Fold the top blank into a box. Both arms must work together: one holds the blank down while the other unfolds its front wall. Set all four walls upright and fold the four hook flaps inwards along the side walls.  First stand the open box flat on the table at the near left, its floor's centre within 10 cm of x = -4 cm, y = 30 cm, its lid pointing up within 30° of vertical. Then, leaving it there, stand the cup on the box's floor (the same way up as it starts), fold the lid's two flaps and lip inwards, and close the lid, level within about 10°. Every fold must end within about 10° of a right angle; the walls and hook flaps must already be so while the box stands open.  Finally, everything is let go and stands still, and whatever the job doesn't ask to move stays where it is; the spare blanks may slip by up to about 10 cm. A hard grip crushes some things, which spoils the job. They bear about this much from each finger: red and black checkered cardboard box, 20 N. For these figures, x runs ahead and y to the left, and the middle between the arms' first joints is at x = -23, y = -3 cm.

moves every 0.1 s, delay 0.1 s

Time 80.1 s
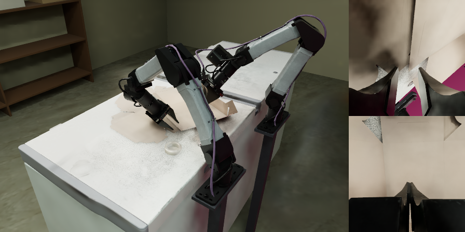C532 R528650516432570478456485589000 L500663496554579527567439543030

R484534530517504507500 L508500489498500512500
R484534527517504508500 L508502488497500512500
R485521521513504508500 L502501493498500510500
R489509516510503507500 L497499499500501509500
R492506513507502506500 L493498504501501507500
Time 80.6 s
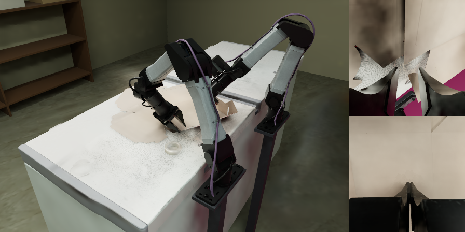C532 R525660523428569491460470587000 L506663490548584524571447545030

R497513510506502504500 L493498503501501506500
R504520508504501501500 L495497502501501505500
R509523507504502500500 L495497502501501505500
R507516507504502501500 L496497502501501504500
R504511508504502501500 L498497502500501503500
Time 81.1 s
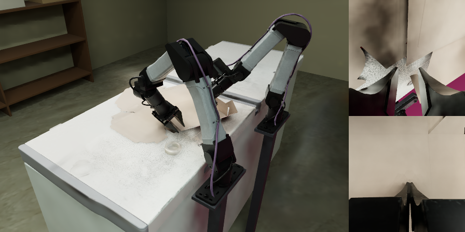C532 R524663524425566492461466586000 L504664491545586524573449545030

R504510508503502500500 L499498501
R505510507503502499500
R505510507503502499500 L498499501
R505510507503502499500 L498498501
R505510506502502499500 L499498501
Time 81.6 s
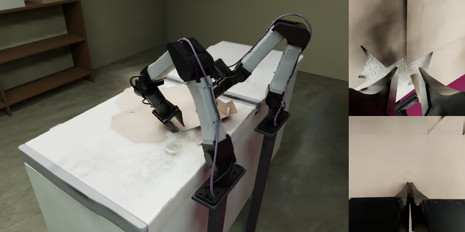C532 R523663524424564493462464585000 L504663491544587523575451544030

R506509505501502498500 L499498501
R507509503501502497500 L499498501
R508509502500501496500 L499498501
R508509501500501495500
R508509501500501495500
